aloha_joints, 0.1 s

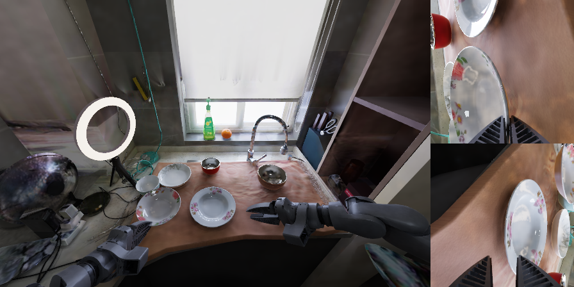R joints -72 -59 1 -113 -44 40 23, 424 -119 76, 41 71 -57, 29 49 82, 27. L joints 110 23 -18 -140 63 -3 -28, 384 282 67, 80 -14 -59, -58 11 -81, 5. Base. Camera 51 25 650, 84 0 -55, 0 -100 0
[1.919, 0.404, -0.312, -2.451, 1.108, -0.049, -0.493, 0.04, -1.264, -1.036, 0.012, -1.969, -0.760, 0.695, 0.399, 0.22, 0.000, 0.000, 0.000]

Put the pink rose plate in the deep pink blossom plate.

[1.918, 0.410, -0.313, -2.454, 1.102, -0.049, -0.500, 0.00, -1.264, -1.036, 0.012, -1.969, -0.760, 0.695, 0.399, 0.23, 0.000, 0.000, 0.000]
